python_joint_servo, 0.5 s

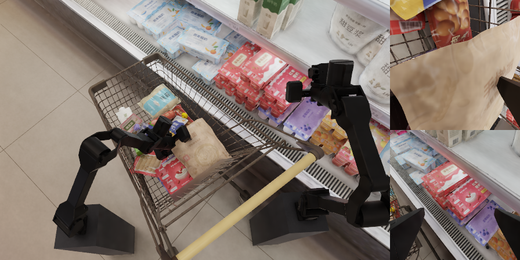R joints 1 71 74 -44 -1 0, 355 -393 457, 75 3 -66, 3 -100 0, 86. L joints -43 135 66 17 18 -69, 326 25 88, 22 -62 -75, 25 -71 66, 86. Camera -151 3 1206, 44 -3 -90, -6 -100 0
right.servo_j([0.018, 1.232, 1.284, -0.769, -0.010, -0.008])
right.gripper.move(0.086)
left.servo_j([-0.748, 2.364, 1.158, 0.298, 0.314, -1.197])
left.gripper.move(0.086)

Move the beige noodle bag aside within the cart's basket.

left.servo_j([-0.778, 2.411, 1.270, 0.240, 0.297, -1.220])
left.gripper.move(0.050)
